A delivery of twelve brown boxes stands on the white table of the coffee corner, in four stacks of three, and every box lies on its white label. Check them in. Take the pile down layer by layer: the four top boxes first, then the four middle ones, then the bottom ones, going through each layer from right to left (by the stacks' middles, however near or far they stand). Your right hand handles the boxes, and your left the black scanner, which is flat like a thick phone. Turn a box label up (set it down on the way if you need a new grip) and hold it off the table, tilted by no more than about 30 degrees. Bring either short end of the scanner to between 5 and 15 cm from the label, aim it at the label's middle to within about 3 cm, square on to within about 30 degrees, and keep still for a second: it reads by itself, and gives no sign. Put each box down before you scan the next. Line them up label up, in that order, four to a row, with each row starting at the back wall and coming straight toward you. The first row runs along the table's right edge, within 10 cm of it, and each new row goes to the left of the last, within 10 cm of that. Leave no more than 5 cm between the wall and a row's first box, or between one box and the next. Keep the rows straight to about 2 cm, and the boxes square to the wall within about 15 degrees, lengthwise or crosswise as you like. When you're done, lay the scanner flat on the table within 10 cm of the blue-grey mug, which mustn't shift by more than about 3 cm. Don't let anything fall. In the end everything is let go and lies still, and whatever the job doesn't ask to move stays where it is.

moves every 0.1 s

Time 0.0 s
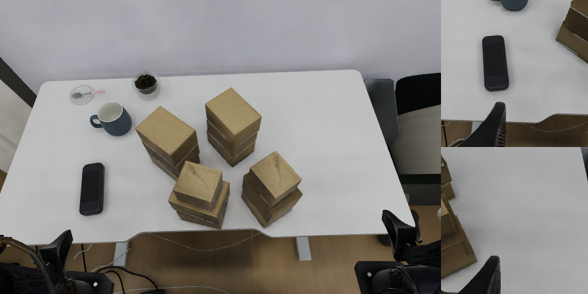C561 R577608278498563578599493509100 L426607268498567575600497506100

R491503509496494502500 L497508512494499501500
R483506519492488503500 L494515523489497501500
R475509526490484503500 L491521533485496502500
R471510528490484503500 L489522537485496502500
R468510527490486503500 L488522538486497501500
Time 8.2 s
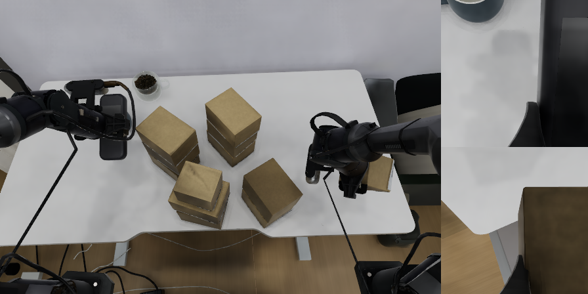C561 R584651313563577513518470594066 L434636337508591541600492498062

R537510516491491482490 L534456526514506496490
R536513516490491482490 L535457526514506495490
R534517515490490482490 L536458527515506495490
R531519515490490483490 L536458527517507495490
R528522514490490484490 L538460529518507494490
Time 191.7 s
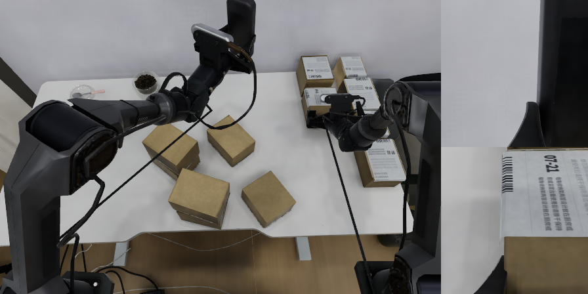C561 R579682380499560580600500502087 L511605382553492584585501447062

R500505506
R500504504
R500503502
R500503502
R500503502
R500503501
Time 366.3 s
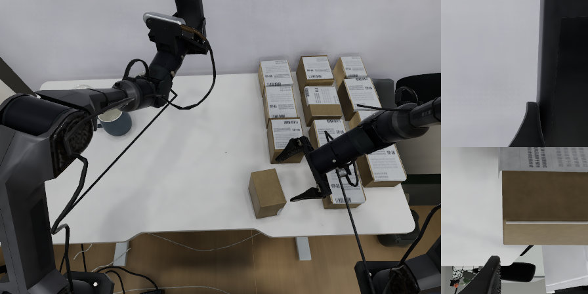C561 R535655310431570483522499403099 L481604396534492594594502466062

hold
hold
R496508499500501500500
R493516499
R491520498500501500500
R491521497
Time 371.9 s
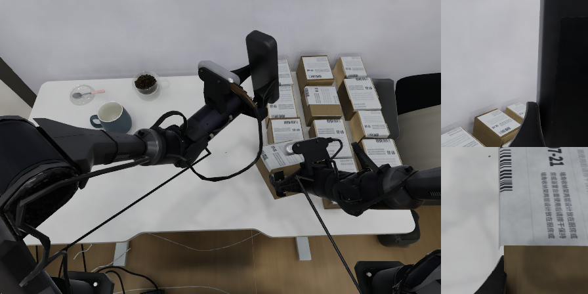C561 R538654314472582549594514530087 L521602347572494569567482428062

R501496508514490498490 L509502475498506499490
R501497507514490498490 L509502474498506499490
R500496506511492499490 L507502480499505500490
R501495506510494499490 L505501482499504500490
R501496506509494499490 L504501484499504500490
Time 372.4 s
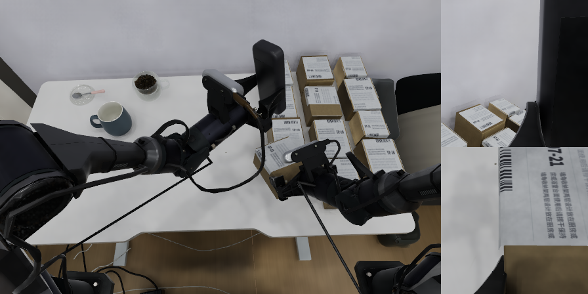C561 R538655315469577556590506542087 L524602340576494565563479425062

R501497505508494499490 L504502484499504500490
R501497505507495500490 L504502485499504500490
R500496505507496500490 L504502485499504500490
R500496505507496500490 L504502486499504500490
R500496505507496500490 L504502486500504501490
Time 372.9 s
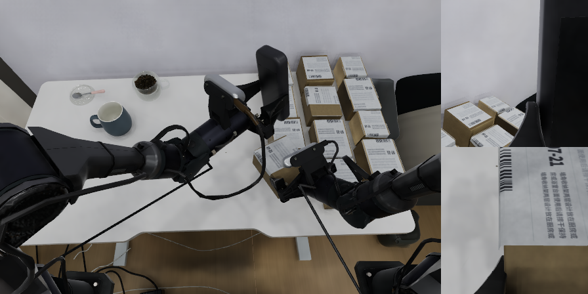C561 R538657316467574558588501548087 L525602336578494563560477423062

R501496504506496500490 L503502487500503501490
R501494503505498501490 L502502490
R500494502504499502490 L502502493
R500494502503499502490 L501502495
R500494502503499502490 L501502495
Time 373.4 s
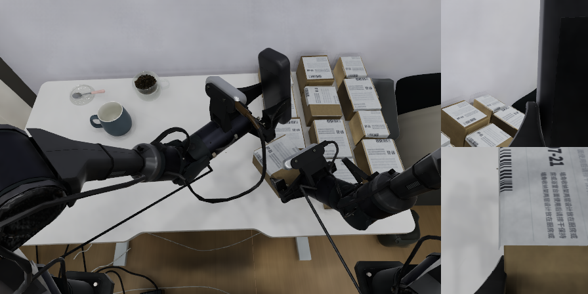C561 R539657316465572560586499551086 L526602334579494562559477422062

R500495502 L501502495
R500496502 L501502496
R500497501 L500501497
R500497501
R499498501
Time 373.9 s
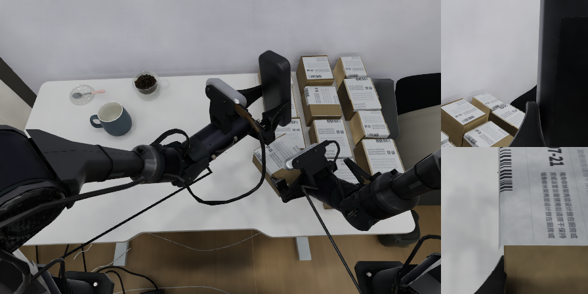C561 R539656317464571561586499551086 L526602333579495561558477422062

hold
hold
hold
hold
hold
hold
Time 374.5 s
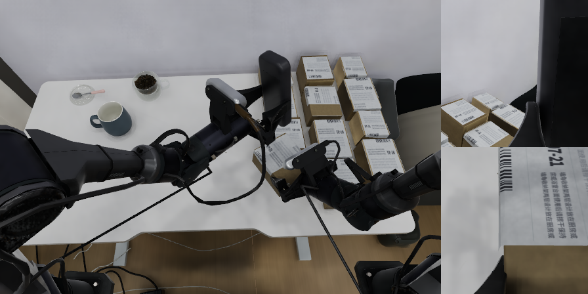C561 R539656317464571561586499551086 L526602333579494561558477422062

hold
hold
hold
hold
hold
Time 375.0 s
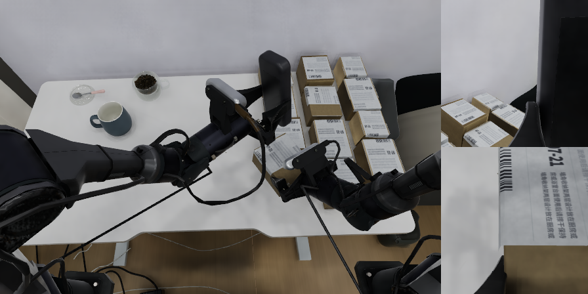C561 R539656317464571561586499551086 L526602333579494561558477422062

hold
hold
R504501493496507499490 L496500513501497500490
R507502486492514498490 L491500526502494501490
R512509477490520498490 L487500536503491501490
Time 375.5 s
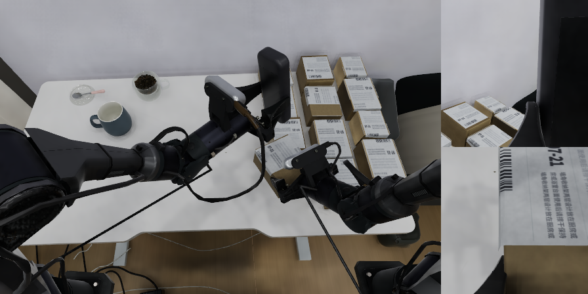C561 R539655315470573561590501544086 L525601336578493562560479423062

R516516472490523499490 L484502543503489502490
R517526482494524498490 L482506543502489503490
R519533493498524497490 L481508544501489504490
R518538505503522498490 L480508543501489504490
R513537513507519499490 L479508542501489504490
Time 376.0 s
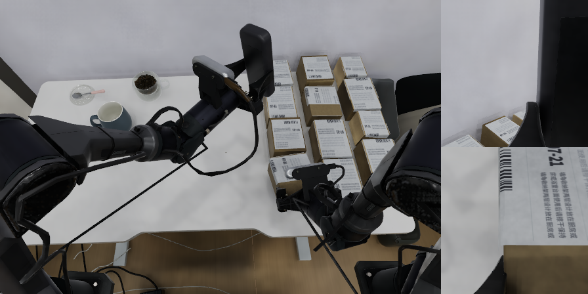C561 R545667310491577563599499514087 L517600351569491572570484430062

R509535516509515500490 L477508542501489504490
R508535515509512500490 L477508541500489504490
R507529512506507499490 L477508538500490504490
R505522508504504499490 L479508533500491503490
R503517506 L482508528500492503490
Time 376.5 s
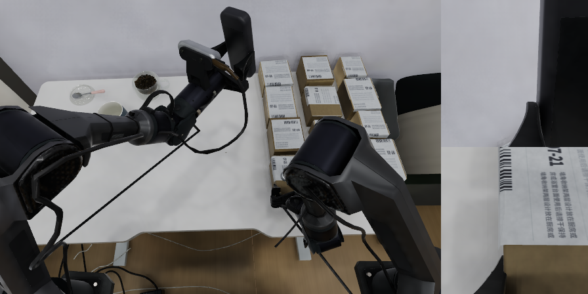C561 R546679315498571570600500503087 L508601365560491579578488439062

R504511503 L488508520499494502490
R504508502 L490508517499495502490
R504506501 L491507516499496502490
R503506500 L490507516499496502490
R503506500 L491507515499496502490
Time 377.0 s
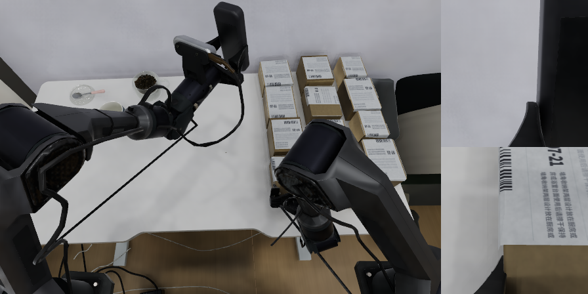C561 R546681316499571571600499502087 L505601369557491582581490442062

R503506500 L491507514499496502490
R503505500 L491507513498496502490
R504505500 L492507513498496501490
R504505500 L492507513498497501490
R504504500 L494507510499497501490
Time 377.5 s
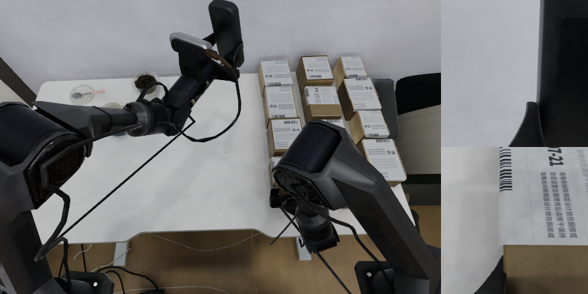C561 R546683316499571571600499502087 L503601372555491583583491445062

R504503500 L496507508
R503503500 L497507507
R503503499 L497506506
R504503499 L497505506
R503502499 L497505506
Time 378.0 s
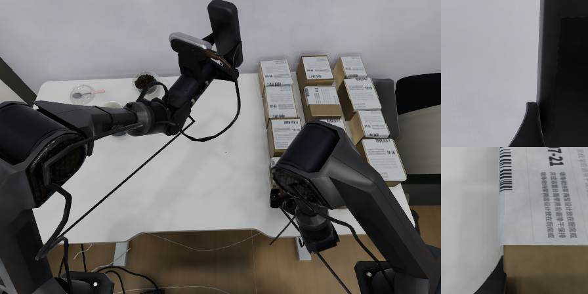C561 R546683316499571571600499502087 L502602373554491584583491445062

R502501500 L498505505
L498504503
L499502502
hold
hold
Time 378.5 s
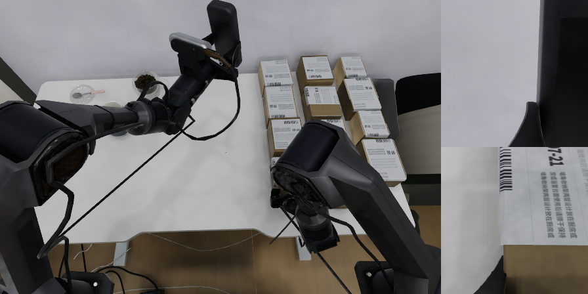C561 R546683316500571571600499502087 L502603374553492584584491447062

hold
hold
hold
hold
R500500499500500500514
R500500499500500500514
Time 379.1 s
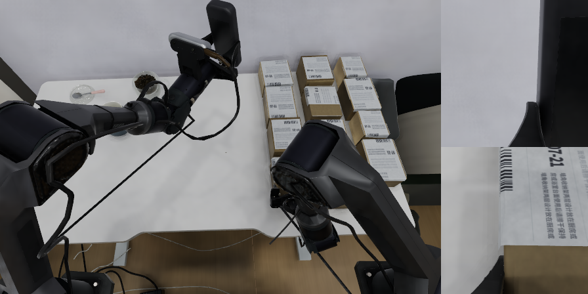C561 R546683317499570571600499502094 L502603374553492585584491447062

R500500499500500500510
R501501499
R501501498
R501501498
R501488493 L494510501495499506490
R501475488 L488520502489498511490
R503465484 L482527502485496516490
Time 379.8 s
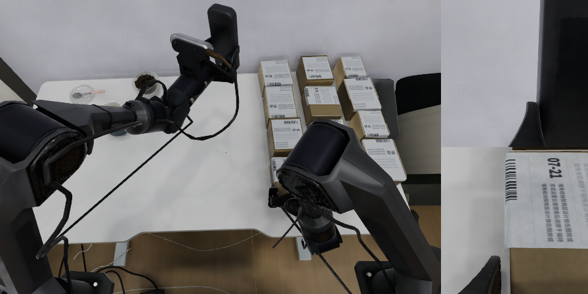C561 R546678315498570571600500502099 L500607374552502585585493448062

R504462483498501499500 L478529502484496517490
R508462490495500501500 L477528501484496518490
R510462496492499503500 L476529500484497517490
R514462500491496503500 L475529500484497517490
R514463500492493503500 L475527500484497517490
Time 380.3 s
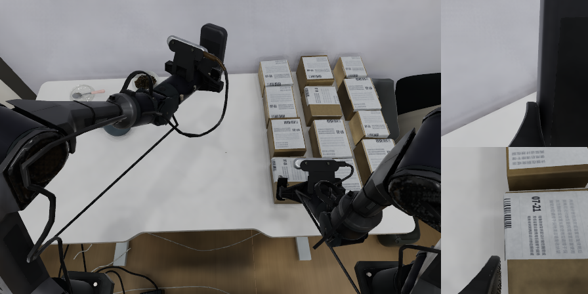C561 R548661314495574567600506501099 L491622375544535583588503452062

R515464497494491503500 L475525500485498517490
R516465494496491503500 L475523500485499516490
R517466491498491502500 L474524500484500516490
R518466488500492502500 L473525500483501516490
R518466486501493501500 L472529499482502515490
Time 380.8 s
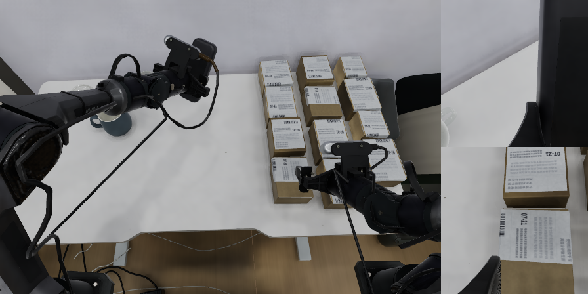C561 R555644313484574565599513509099 L481632375532562572586512451062

R518467484501494501500 L471534498481502515490
R517467483502495500500 L471537496481503515490
R516467483502496500500 L470537495480503514490
R514466483502498499500 L469536494480504514490
R513465483502498497500 L469535494480505513490
